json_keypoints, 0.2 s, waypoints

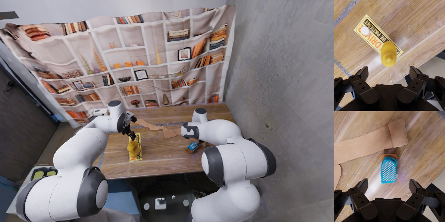R 485 -269 151, 0 -1 -100, -80 -60 1, 85. L 492 224 261, 0 0 -100, -62 -79 1, 85. Camera -74 -26 1088, 69 -4 -72, -9 -100 -3
{"right": {"points": [484.7, -267.7, 271.3, 526.7, -237.3, 151.0, 442.5, -300.0, 151.6]}, "left": {"points": [492.3, 224.5, 380.8, 459.4, 182.8, 261.1, 524.1, 265.4, 260.5]}}

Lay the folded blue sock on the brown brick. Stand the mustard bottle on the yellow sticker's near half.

{"right": {"points": [485.5, -267.3, 271.2, 527.9, -236.8, 151.2, 443.7, -299.1, 151.3]}, "left": {"points": [494.3, 224.9, 381.0, 461.3, 183.8, 261.1, 526.1, 266.3, 260.9]}}
